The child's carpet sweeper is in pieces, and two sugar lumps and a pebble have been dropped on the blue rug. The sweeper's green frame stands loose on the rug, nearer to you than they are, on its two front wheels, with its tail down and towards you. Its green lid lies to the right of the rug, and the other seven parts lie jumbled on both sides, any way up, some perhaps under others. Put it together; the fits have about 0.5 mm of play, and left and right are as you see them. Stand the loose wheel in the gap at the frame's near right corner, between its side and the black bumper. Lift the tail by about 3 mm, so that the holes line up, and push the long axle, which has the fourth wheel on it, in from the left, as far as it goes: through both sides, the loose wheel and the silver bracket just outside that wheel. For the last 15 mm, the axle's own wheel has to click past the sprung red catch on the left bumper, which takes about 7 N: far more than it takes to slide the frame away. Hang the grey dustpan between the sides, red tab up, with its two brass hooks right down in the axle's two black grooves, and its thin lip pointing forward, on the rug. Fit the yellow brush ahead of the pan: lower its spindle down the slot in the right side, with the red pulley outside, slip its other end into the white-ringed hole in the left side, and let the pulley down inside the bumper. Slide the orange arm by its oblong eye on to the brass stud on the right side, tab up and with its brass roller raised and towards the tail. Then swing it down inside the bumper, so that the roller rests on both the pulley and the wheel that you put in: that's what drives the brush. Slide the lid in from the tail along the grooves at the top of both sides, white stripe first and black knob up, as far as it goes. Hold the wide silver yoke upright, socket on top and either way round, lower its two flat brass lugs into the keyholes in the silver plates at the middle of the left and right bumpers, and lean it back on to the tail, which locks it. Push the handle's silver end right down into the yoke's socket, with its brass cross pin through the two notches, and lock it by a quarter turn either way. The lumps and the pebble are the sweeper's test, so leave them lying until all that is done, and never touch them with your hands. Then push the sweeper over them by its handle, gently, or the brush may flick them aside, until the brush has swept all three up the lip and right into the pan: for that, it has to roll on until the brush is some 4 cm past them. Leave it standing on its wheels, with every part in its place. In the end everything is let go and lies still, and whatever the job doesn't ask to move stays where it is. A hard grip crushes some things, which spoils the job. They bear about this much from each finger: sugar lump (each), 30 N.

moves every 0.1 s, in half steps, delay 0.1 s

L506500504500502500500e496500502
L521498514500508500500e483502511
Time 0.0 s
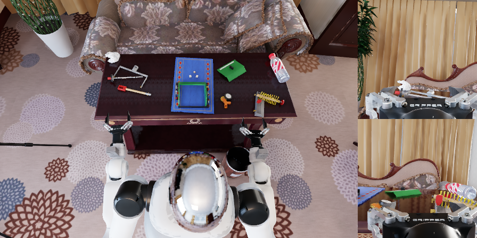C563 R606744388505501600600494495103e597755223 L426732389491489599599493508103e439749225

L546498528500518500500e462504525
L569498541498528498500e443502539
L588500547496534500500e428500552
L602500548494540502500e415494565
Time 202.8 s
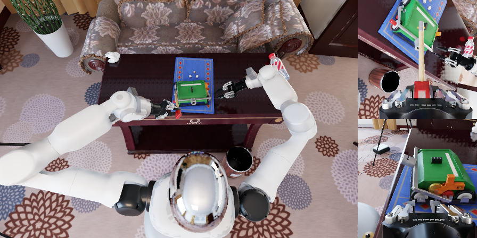C563 R556747420418557493491500600031e621673339 L506706371564571530562430534030e389647292

L531510485497514534490
L533510483497514534490
L535512481495514533490
L535514483495514533490
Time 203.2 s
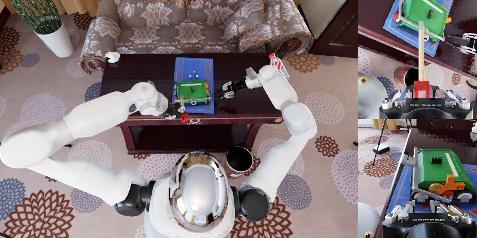C563 R556747420418557493491500600031e621673339 L513709366548585521580448529030e407624300

L535514485497516534490
L537516483497516534490e615438531
L537518483495514533490e619446529
L535522485495514535490
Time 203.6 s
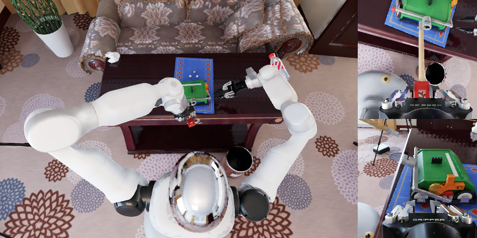C563 R556747420418557493491500600031e621673339 L520712362528595513593470521030e428612308

L535524485497516534490
L535526489496514530490
L530526496496512524490e574508552
L522522500498510520490e549520556
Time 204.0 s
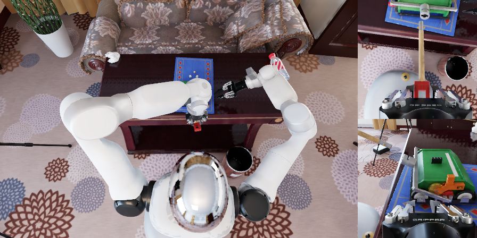C563 R556747420418557493491500600031e621673339 L527717359507599508599492512030e449607314

L515516509499504510490
L507510515
L499508518e489522535
L497508514e485528539
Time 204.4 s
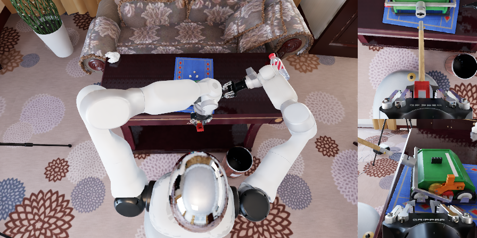C563 R556747420418557493491500600031e621673339 L529720360501600507600499509030e454610322

L501508512498500502490
L499506514
L499508514e494518525
L497506508e491516519
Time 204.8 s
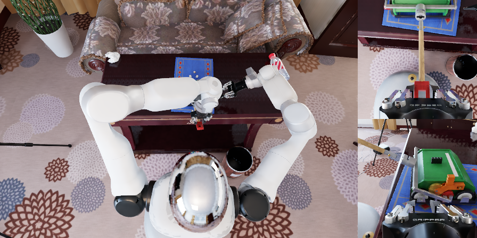C563 R556747420418557493491500600031e621673339 L529721363500600506600500509030e453613327

hold
hold
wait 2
R488510499
R478518498
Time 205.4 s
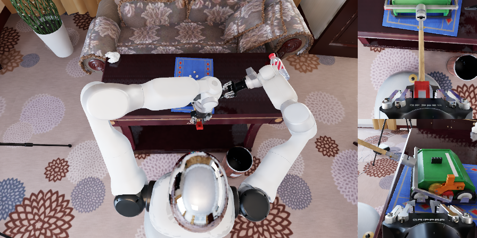C563 R556747420418557493491500600031e621673339 L529722363499600506600500509030e452615329

R477520494498500500500
R481520493
R486516495
R486514495
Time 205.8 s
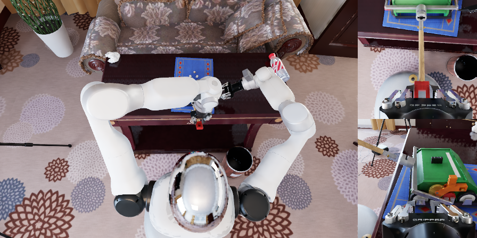C563 R552750420418557493492500600031e620673340 L529722364499600506600500509030e452615329

R490512497
R490512497
R488512497
R488512497
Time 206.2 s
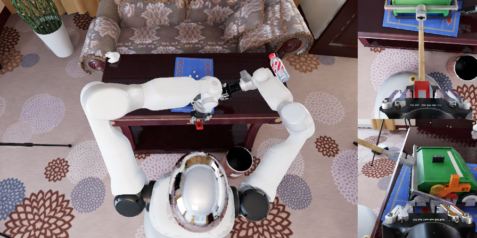C563 R550751420418557493492500600031e620673340 L529722364499600506600500509030e452615329

R490508497
R494504498500500500470
R498502498500500500470
R500500498500498500480
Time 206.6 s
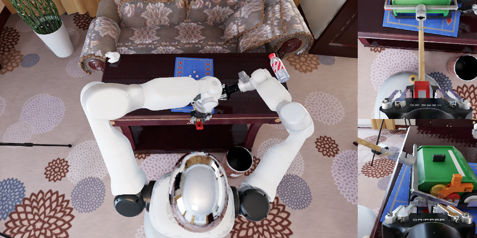C563 R548753420418557493492500600019e619674341 L529722364499600506600500509030e452615329

R500500498500498500485
R500500500500500500484
R500500500500500500484
hold
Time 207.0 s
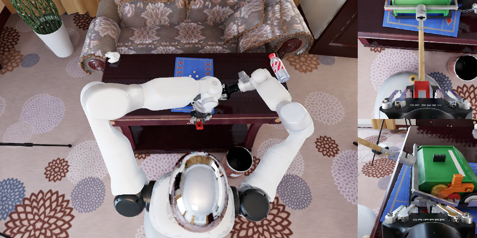C563 R548753419418557493492500600017e619674341 L529722364499600506600500509030e452615329

hold
hold
hold
hold
hold
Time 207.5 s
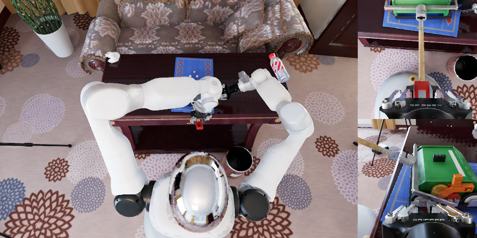C563 R548753419418557493492500600017e619674341 L529722364499600506600500509030e452615329

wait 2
L500500504
L501502510
L499502512
L499504510e493516519
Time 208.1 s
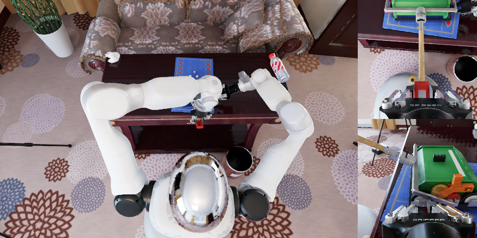C563 R548753419418557493492500600017e619674341 L529722365499600507600500509030e452615330

L498504504e493514517
hold
hold
hold
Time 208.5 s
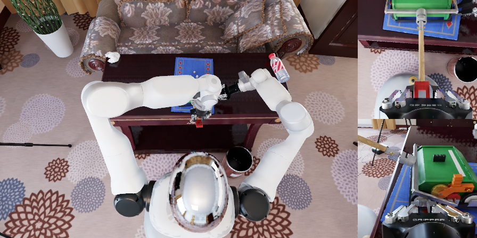C563 R548753419418557493492500600017e619674341 L529722366499600507600500509030e451617332

hold
L502502498
L502504498
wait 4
L500504504
L499506510
L499506512
L499502508
Le499508508
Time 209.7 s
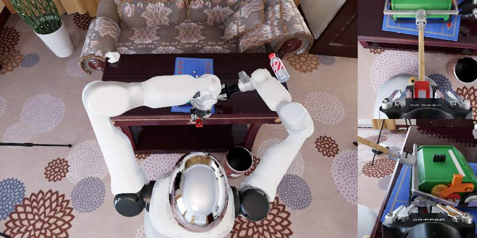C563 R548753419418557493492500600017e619674341 L529723367499600506600500509030e451618333

Le499506508
hold
hold
hold
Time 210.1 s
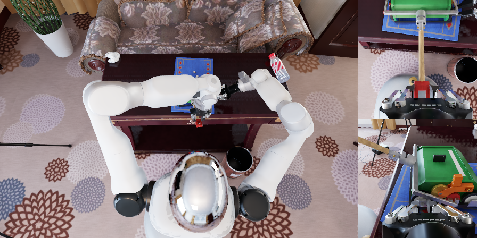C563 R548753419418557493492500600017e619674341 L529724368499600507600500509030e451619333

L500500504
L499502508
L499504512
L497506514
L499506512500500498490
L499506512e493514513
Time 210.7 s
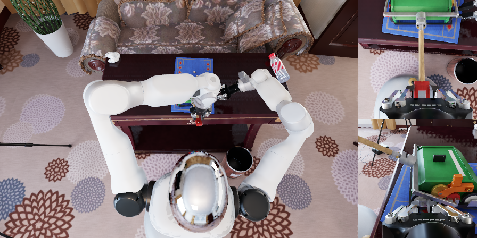C563 R548753419418557493492500600017e619674341 L529724369499600506600500509030e451620335

L497506514e493514515
L499506512
L500504506
hold
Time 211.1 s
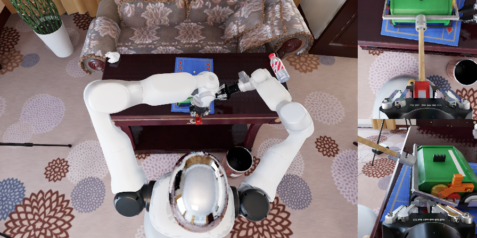C563 R548753419418557493492500600017e619674341 L528725372500600506600499509030e450622336

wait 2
L498504506
L499506512
L499506514
L499506514
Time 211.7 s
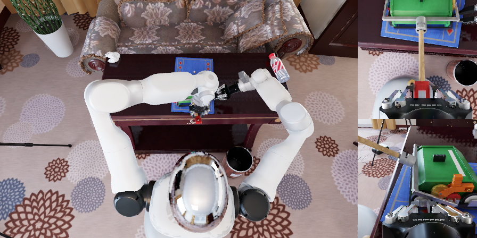C563 R548753419418557493492500600017e619674341 L528726373500600506600499509030e450622337

L499504508
L498504506
L498502504
L498502504
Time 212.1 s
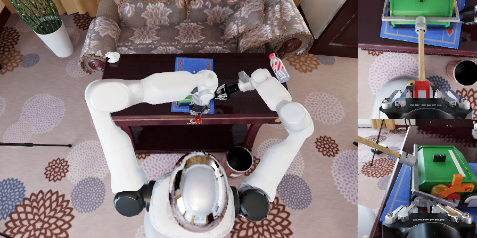C563 R548753420418557493492500600017e619674341 L528726374500600506600499509030e450623338

L498502504
L498502504
L500502504
L500502504
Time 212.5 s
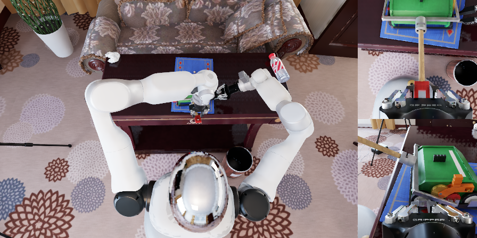C563 R548753420418557493492500600017e619674341 L528727374500600506600499509030e450623338

hold
hold
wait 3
L500500504503492488490
L500500504504486474490
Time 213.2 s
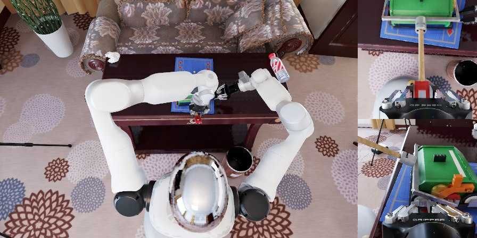C563 R548753420418557493492500600017e619674341 L528727374502600506600498510030e448623337

L498500504503484468490
L498500502503484468490
L498500502503482468490
L498500502504482470490e435506467
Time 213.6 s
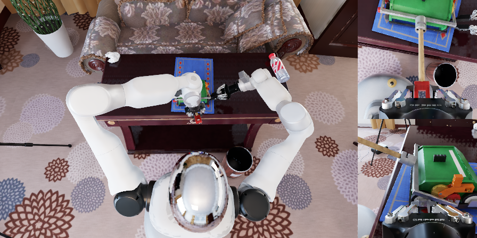C563 R549753420418557494492500600017e619674341 L529727374523597509595476520030e434626334

L498500502504484470490e441504463
L496500502504484470490
L496498502503482468490
L496500502503482468490
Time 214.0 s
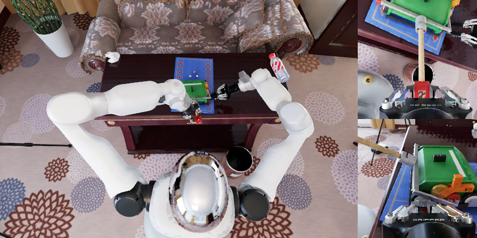C563 R549753420418558494492500600017e619674341 L529727374543589514584455530030e421629328

L498500502504482470490e445522468
L498500502504482470490e453518468
L496500502504482470490
L494500502503482468490
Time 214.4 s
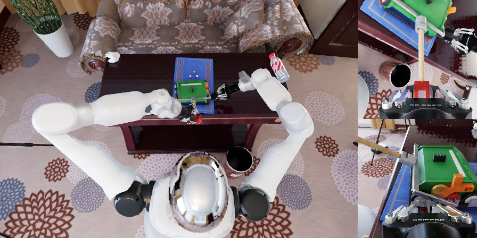C563 R549753420418557493492500600017e619674341 L530726374560577522567436537030e409636323

L496500502501482468490
L498500502502482470490e466530477
L498502502504484470490e474522478
L494502502504482470490
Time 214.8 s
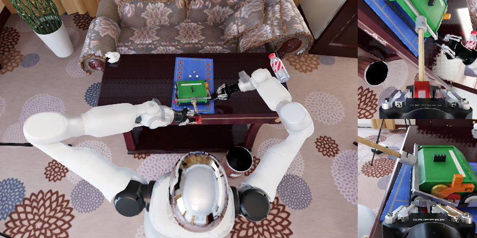C563 R549753420418557493492500600017e619674341 L530726375573560531546422542030e399645318

L494500504501482468490
L496500504501482468490
L496502504502482470490e490522501
L496502502502482470490e501512510
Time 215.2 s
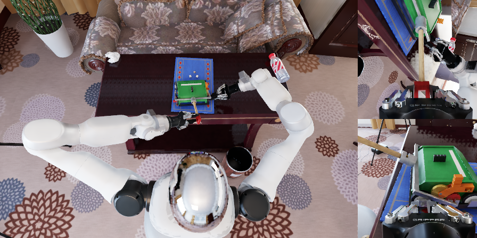C563 R549753420418557493492500600017e619674341 L530726375581544540525414544030e394653316

L496504502502484470490
L496502502502482470490
L496502504499488482490e505512518
L496504502498496496490e509490509
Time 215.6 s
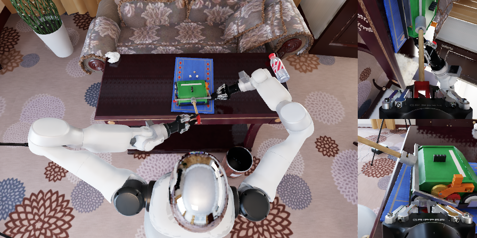C563 R549753420418557493492500600017e619674341 L530725375583524550499410544030e393659319

L496504504
L496504504
L496504504
L496504504
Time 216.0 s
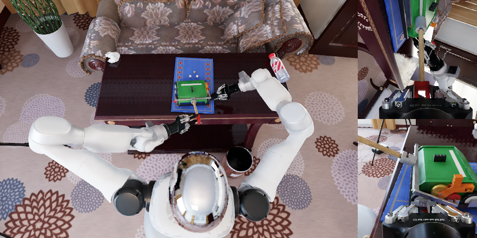C563 R549753419418557493492500600017e619674341 L530725375583522551497410544030e394658320

L496504504
L498504504
L498502504
L498502504
L498502504
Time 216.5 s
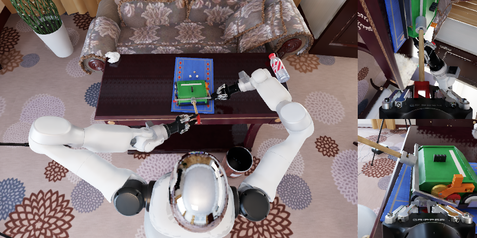C563 R549753420418557493492500600017e619674341 L530725375583522551497410544030e394658320

L498502504
L498502502
L498502502
R500500500500500500514 L498502504
R500500500500500500513 L498502504
R500500500500500500511 L498502502
hold
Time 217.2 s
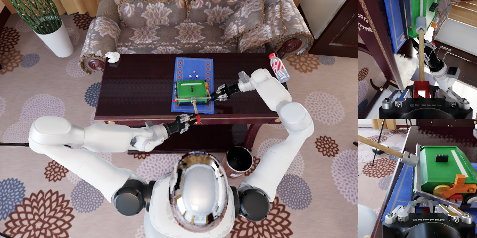C563 R548753419418557493491501600027e619674341 L530725375583522551497410544030e394658320

R500500504
hold
hold
hold
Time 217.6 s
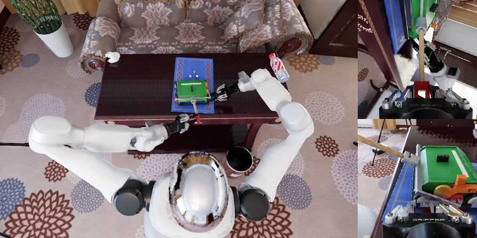C563 R548753419418557493492501600028e619674341 L530725376583522552497410544030e394658320

hold
R522486504
R543470505
R557458513500506498500
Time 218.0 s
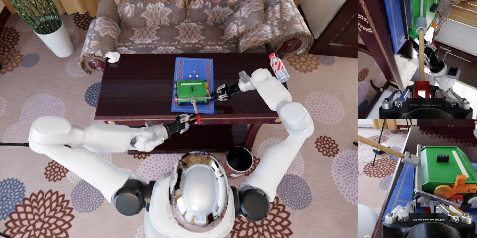C563 R550752419419557492491501600029e620673340 L530725376583523552497410544030e394658320

R560452523500514496500
R551450530499522490500
R545452534499530486500
R537452533499530486500
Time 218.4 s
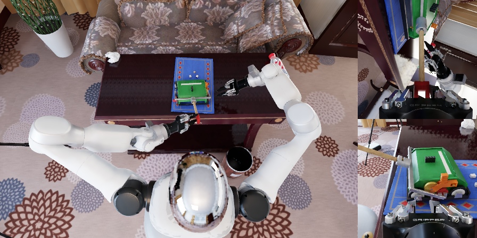C563 R560743424421561501503502600029e623668336 L530725375583523552497410544030e394658320

R536454529499530486500
R537454531499530486500
R537452531499530486500
R537454531499530486500
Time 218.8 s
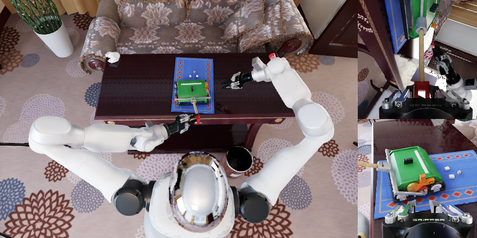C563 R567734431430569516525502597029e625658330 L530725375583523552497410544030e394658320

R537454531499530486500
R524472518499518492500
R508488505
R504502498
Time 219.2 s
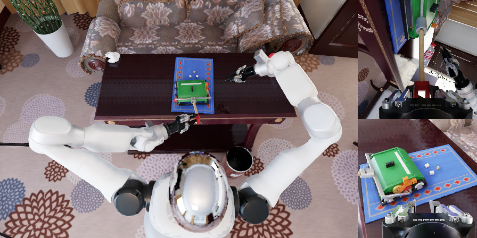C563 R572727436438574527540500592029e625652326 L530725375583523552497410544030e394658320

hold
hold
R504500502
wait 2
L488498503500504500490
L478498506500508500490
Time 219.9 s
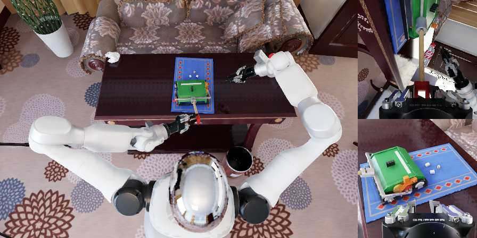C563 R572727435438574526540501592029e625652326 L529725375583523551497410544030e394657320

L481498510e505472490
L481498514502502500490e514462499
L481500512502506502490
L479500514502506500490
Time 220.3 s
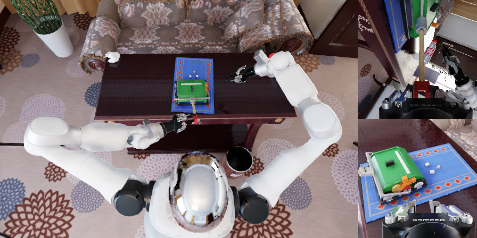C563 R572727436438574526540501592029e625652326 L526725375586522546499411545030e394653317

L487500513e514472503
L487500511e521462506
L485500509502504502490
L483498511500504502490
